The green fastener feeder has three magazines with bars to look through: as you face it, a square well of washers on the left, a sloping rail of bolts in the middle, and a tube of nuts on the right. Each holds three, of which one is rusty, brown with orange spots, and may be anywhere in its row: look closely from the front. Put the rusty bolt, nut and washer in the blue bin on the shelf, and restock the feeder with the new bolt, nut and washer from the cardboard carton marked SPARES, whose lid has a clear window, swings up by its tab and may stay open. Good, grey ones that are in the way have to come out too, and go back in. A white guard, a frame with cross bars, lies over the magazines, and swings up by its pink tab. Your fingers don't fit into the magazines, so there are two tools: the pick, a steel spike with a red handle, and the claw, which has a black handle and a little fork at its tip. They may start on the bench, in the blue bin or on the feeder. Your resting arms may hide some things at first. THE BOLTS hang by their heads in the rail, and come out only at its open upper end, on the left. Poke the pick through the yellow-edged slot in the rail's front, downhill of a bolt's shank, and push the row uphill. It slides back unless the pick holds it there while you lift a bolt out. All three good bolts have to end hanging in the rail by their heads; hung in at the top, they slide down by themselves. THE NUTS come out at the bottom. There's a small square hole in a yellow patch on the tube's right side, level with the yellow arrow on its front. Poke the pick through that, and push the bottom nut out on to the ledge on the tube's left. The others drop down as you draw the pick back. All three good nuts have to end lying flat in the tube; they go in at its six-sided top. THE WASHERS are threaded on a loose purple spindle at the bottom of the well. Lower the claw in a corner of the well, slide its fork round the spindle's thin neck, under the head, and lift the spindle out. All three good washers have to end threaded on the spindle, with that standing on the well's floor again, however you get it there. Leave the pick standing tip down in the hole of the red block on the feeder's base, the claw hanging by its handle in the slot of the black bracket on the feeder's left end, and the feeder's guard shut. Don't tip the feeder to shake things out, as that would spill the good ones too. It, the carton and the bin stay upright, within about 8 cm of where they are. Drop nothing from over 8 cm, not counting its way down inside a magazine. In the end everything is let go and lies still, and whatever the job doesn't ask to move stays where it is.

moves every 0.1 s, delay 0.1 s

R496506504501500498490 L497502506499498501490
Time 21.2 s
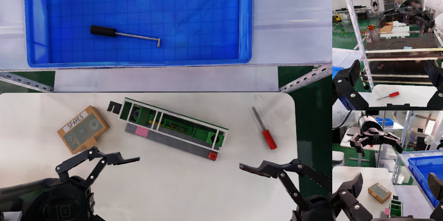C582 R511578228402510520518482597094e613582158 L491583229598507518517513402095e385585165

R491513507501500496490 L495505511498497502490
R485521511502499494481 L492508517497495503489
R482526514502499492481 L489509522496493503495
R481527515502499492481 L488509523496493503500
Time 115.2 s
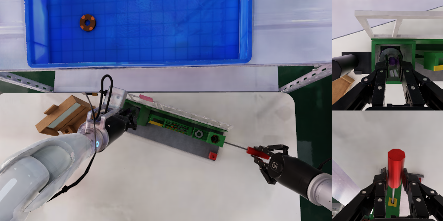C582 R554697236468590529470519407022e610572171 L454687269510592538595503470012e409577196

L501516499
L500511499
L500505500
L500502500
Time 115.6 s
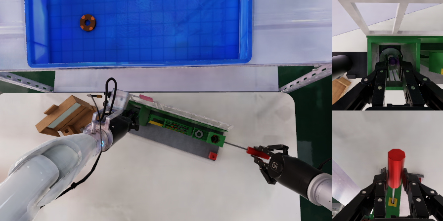C582 R554697236468590529470519407022e610572171 L454691269510592537595502470012e410579195

L501501501500500499514
L500500501500500499506
L499500500
hold
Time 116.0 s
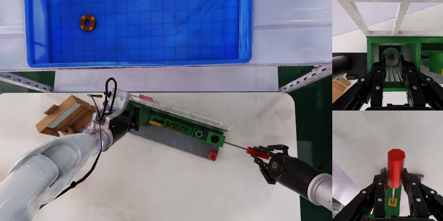C582 R554697236468590529470519407022e610572171 L454692269510592537595502469018e410579195

hold
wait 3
L500494500
L500489500
L500476502
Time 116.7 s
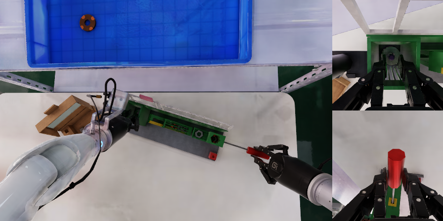C582 R554697236468590529470519407022e610572171 L454690268510592537595502470018e409578195

L500467502
L502462503501502500500
L503463502
L512473500501507498522
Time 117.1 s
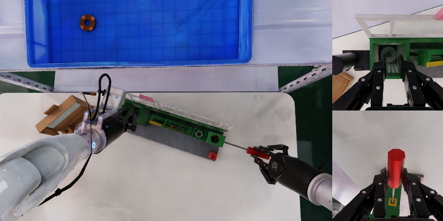C582 R554697236468590529470519407022e610572171 L455677268511592537595501468018e407573196

L521482498501512496522
L527495494501515495516
L531503492502517494500
L519505493501510496500
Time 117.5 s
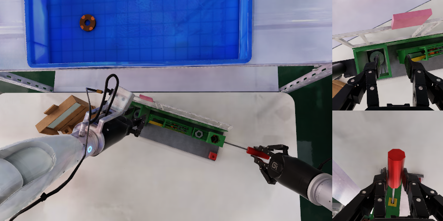C582 R554697236468590529470519407022e610572171 L464673266523591535587497450039e405571196

L518508491501509496500
L527508490502515495500
L520508490501510496500
L519507491502509496500
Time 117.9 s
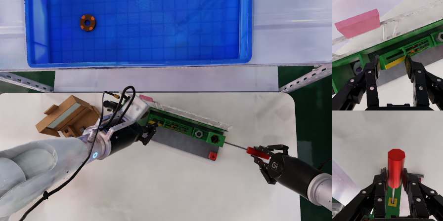C582 R554697236468590529470519407022e610572171 L474676262535588532576493436039e404575194

L528507489504515495500
L521507490502510496500
L520509490502509496500
L529509489504514495500
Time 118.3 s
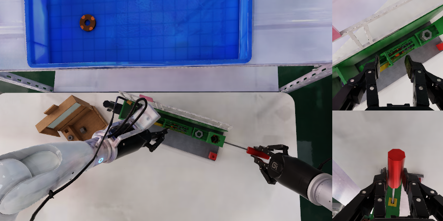C582 R554697236468590529470519407022e610572171 L482678258545585529564493423039e404578192

L524509489502510496500
L524512490503509496500
L528513490506512496500
L526514488504510496500
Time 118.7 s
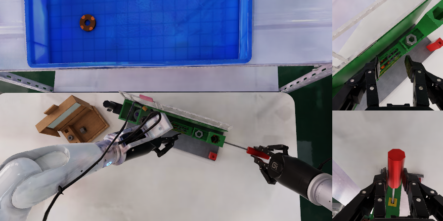C582 R554697236468590529470519407022e610572171 L492681254554580526549495413039e406583191

L523513491503508497500
L520510495503507497500
L519509495503506497500
L514507497503504498500
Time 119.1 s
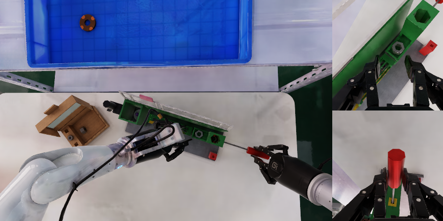C582 R554697236468590529470519407022e610572171 L501685251561576523538498407039e410589189

L512506497502503499500
L509504498501503499500
L508503499501503499500
L507504499501502499500
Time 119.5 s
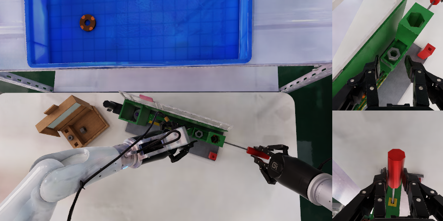C582 R554697236468590529470519407022e610572171 L505687250563574523533501406039e412591189

L509504498502502499500
L509504499502502499500
L507503499
L504501499
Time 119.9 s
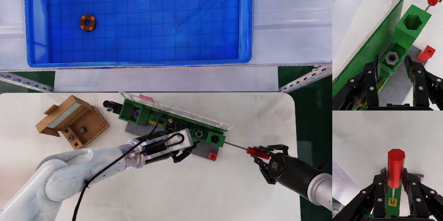C582 R554697236468590529470519407022e610572171 L507689249565573523530503405039e413593188

L502500500
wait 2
L502505500501502497500
L504509501502502494500
L503517500500500493500
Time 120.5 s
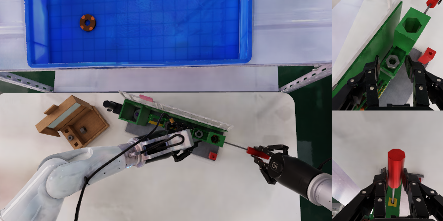C582 R554697236468590529470519407022e610572171 L508689250568570523528504404039e415595188

L505520498500501493500
L505515498499500495500
L505510497498499498500
L504504498
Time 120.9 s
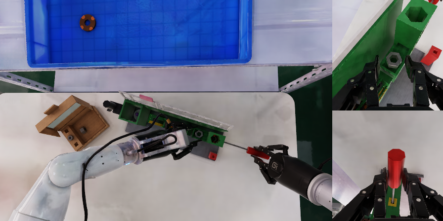C582 R554697236468590529470519407022e610572171 L509695250573565522527503404039e421600187

L502501499
L501500500500500500490
L501500500500500500490
L501500500500500500481
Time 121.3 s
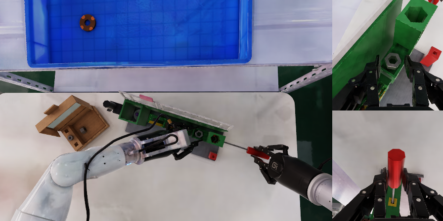C582 R554697236468590529470519407022e610572171 L510696250573565523528502404034e422600187

L501500499500500500481
L500500500500500500482
L499500500500500500483
L499500500500500500490
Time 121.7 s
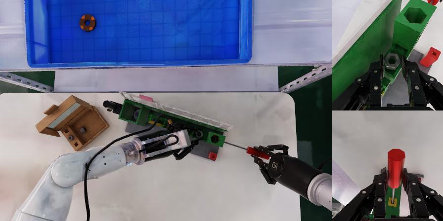C582 R554697236468590529470519407022e610572171 L510696250573565522528502404026e422600187

L499500500500500500490
L499497500500500500490
L498493500
L493482498500500499490
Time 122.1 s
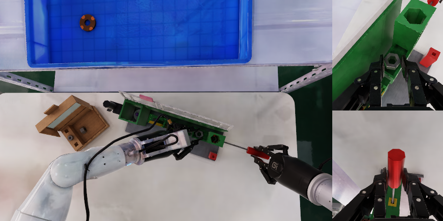C582 R554697236468590529470519407022e610572171 L510695250573565522528502404026e420600186

L488473498500500498490
L488463497499499496490
L491457496498497494490
L506461497499496493490
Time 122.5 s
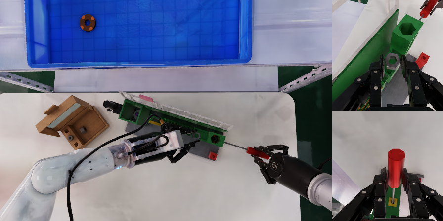C582 R554697236468590529470519407022e610572171 L507680248576561522530497405026e412597184

L518469498499496493490
L524486496499497495490
L519498497500498497490
L516504496500499498490
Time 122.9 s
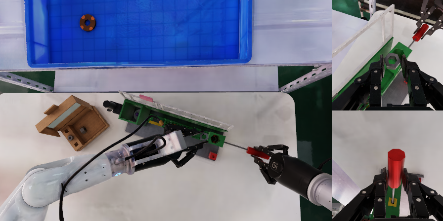C582 R554697236468590529470519407022e610572171 L514673248579556526535494406026e408597181

L515503496499499498490
L513502498
L508501498
L507502499500499499490
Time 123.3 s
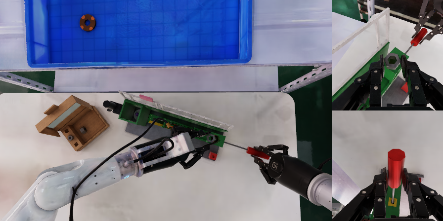C582 R554697236468590529470519407022e610572171 L518674247580554526536492407026e409599180

L507504499
L508505498
L508504499499499500490
L505504499
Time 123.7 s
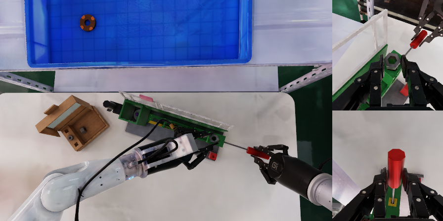C582 R554697236468590529470519407022e610572171 L521675247580554528537492408026e411600180

L503501498
L502500499
hold
hold
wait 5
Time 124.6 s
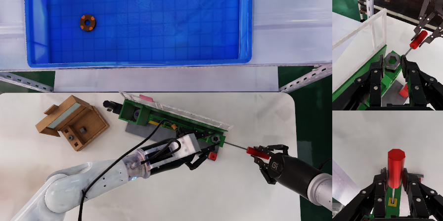C582 R554697236468590529470519407022e610572171 L522676247580554528538491408026e411601180

R498500500 L501503500501500499490
R497500501 L502507499501501498490
R491500502 L502507498
R485500504 L501505498
R480500506 L501501501
